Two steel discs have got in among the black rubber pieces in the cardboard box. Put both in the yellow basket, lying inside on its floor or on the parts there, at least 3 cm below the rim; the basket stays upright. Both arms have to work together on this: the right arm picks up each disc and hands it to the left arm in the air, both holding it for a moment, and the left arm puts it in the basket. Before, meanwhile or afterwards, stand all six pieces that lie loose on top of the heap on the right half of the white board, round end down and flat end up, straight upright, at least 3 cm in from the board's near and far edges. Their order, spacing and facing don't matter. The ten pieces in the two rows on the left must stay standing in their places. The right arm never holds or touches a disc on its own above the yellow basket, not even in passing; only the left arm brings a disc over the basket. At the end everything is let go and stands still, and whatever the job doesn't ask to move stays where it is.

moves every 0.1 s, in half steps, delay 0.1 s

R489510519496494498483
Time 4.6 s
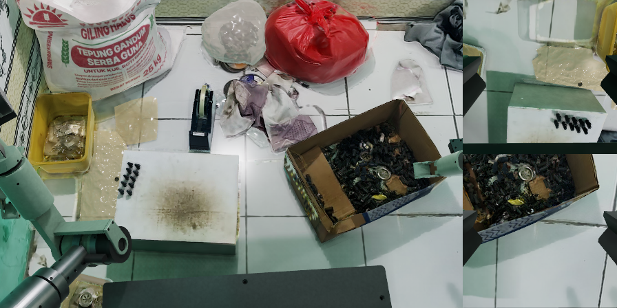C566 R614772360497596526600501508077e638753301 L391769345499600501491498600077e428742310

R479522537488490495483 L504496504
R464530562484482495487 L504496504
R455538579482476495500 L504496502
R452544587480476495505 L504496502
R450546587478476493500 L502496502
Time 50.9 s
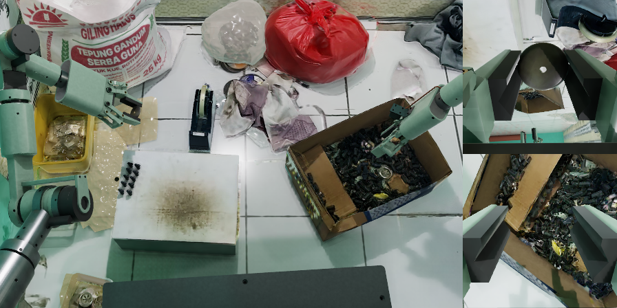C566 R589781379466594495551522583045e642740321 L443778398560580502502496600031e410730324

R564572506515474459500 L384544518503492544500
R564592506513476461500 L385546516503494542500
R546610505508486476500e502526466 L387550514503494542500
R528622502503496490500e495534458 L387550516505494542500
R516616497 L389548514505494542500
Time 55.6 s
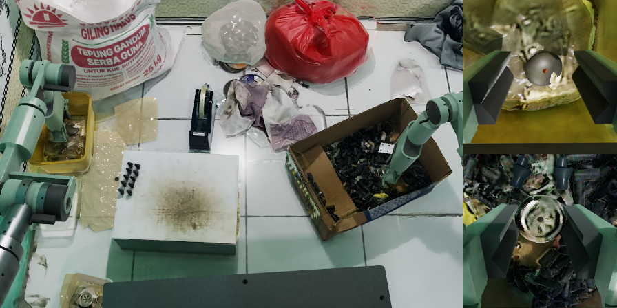C566 R605825381498600501536500593032e642746313 L387823412493599511496489599044e401725327

R494390500 L505416492
R486380503502504504500 L504434494
R478378502499508510500 L502454498
R458386501496518524500 L512454495500502496500
R440396502496526536500 L524444494499502492500
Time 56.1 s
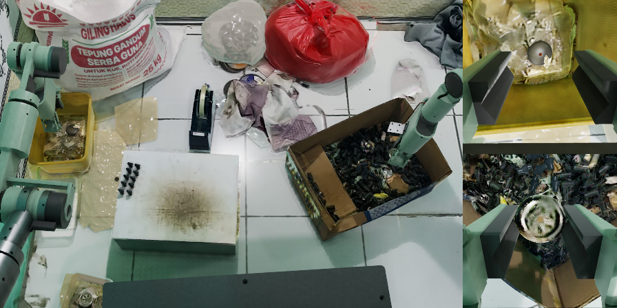C566 R601796381492600500542503591032e644741319 L388806410493599511496489599044e401727325

R434420499491530541500 L561442488498502478500
R432438499487530543500 L593442482496504466500
R432452499485530543500 L610448477495506460508
R432460497483530543500 L614450476495508458508
R432462497481528541500 L616450476497508456507
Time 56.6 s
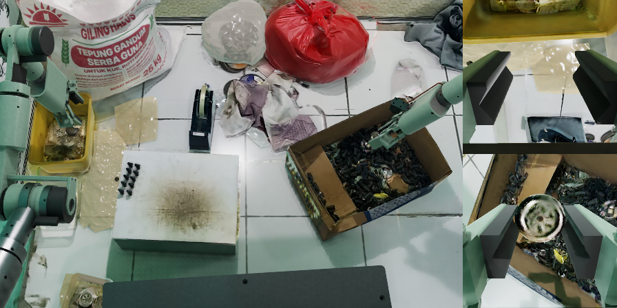C566 R584776382455589498559531575032e639741321 L409792406519598507498493600047e403727326

R432462497479526541500 L616450476497506456500
R432462499477524543500 L616452476497506456500e538506499
R432462499475522544500 L616452478499506456500e542508495
R428462501473520544500 L620454478501504456500
R426464501471518542500 L620458476501504456500
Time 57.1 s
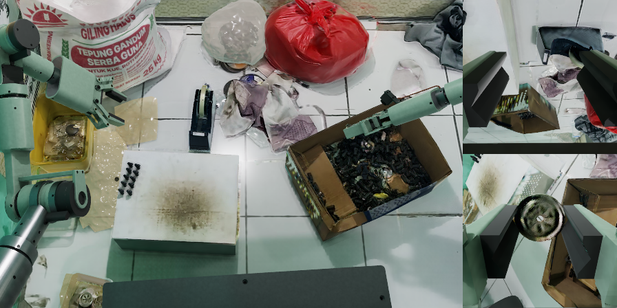C566 R566766382424565495554567550032e629746317 L439779400557582504501495600051e411728325

R420464503471516544500 L620462476503504454500
R413466506471514544500e431512489 L620464476503504454500
R399472511473508546500e422506495 L620466476503502454500
R387478514475506548500 L622466480505502452500
R382488520485502541500 L622470478507502452500
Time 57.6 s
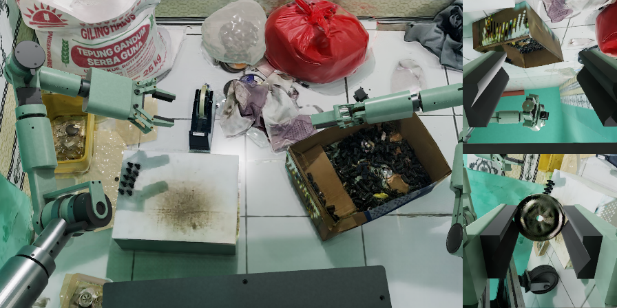C566 R543758384404527494525594523032e613748315 L471768395586551504501491600051e422734319

R384498526494500536500 L622470480507500452500
R406500524496500528500 L620472480507498452500
R429500517497500520500 L618472480507498454500
R463500510499500510500 L597478483505500462500
R492498503 L575482485502500470500
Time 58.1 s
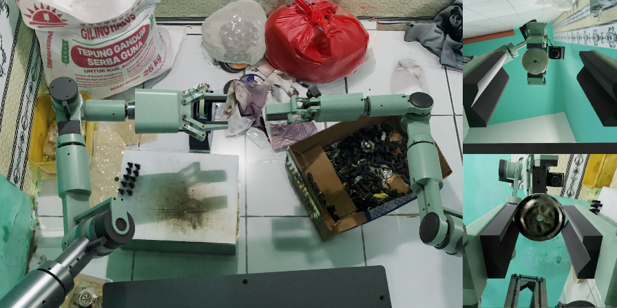C566 R519758389400501493500598518032e601745319 L502760390599511507495484599051e434740311

L539488493501500484500e499506492
L510496499e490506495
hold
hold
hold
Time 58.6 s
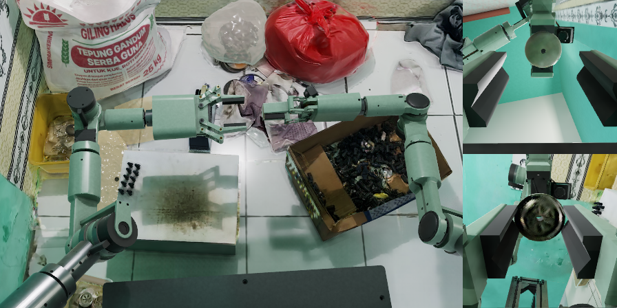C566 R518758389400501493500598517032e601744319 L510758389600500507494483598051e435740309

hold
L522502501
L544506505
L546504507
L544500505
L524498502500500500495
L508498499500500500495
